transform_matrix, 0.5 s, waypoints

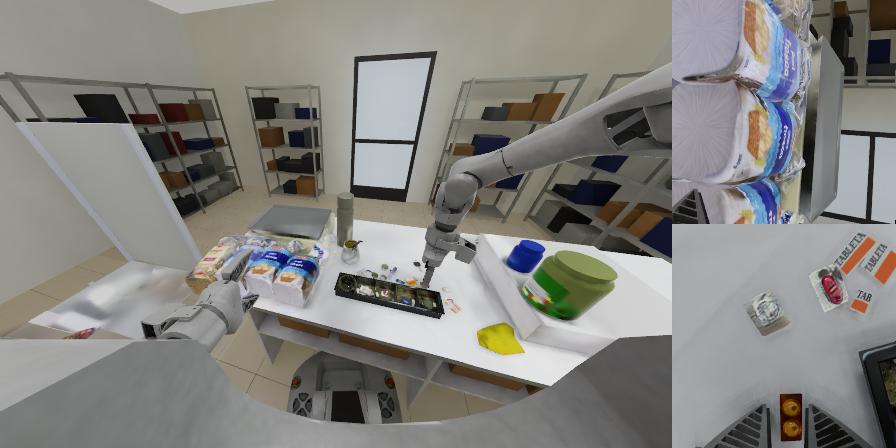R 235 -300 17, 0 -1 -100, -85 52 0, 22. L 121 251 187, 93 -1 -36, 36 1 93, 119. Base. Camera -227 25 568, 84 0 -54, 0 -100 -1
right matrix: -0.521 -0.853 0.000 0.235 -0.853 0.521 -0.006 -0.300 0.005 -0.003 -1.000 0.017; gripper: 0.022
left matrix: 0.010 0.358 0.934 0.121 1.000 0.012 -0.015 0.251 -0.017 0.934 -0.358 0.187; gripper: 0.119
base: 0.000 0.000 0.000

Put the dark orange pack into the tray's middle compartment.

right matrix: -0.520 -0.854 0.002 0.237 -0.854 0.520 -0.004 -0.299 0.002 -0.004 -1.000 0.015
left matrix: 0.009 0.358 0.934 0.121 1.000 0.012 -0.015 0.251 -0.017 0.934 -0.358 0.187
